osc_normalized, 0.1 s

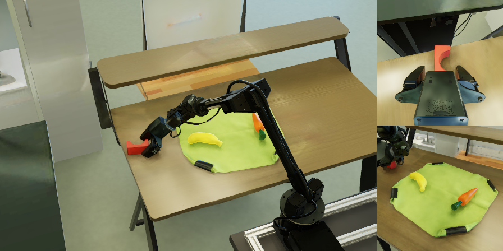R 388 255 22, 14 70 -70, 98 -21 -1, 55. Camera -570 476 1002, 69 -25 -68, -34 -94 0

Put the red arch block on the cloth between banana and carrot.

[0.000, 0.000, 0.000, 0.000, 0.000, 0.000, -1.00]
